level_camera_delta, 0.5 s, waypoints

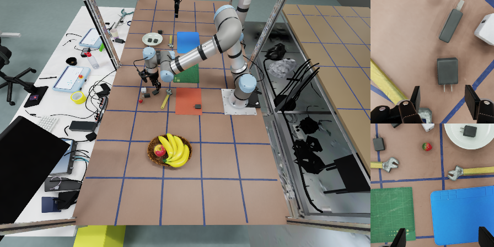R -45 679 1343, -4 100 3, 5 -3 100, 89. L -198 943 830, 0 100 0, -59 0 81, 59. Camera 1019, 3 88 48, 100 -3 0

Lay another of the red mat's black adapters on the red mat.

L487505506500499500499
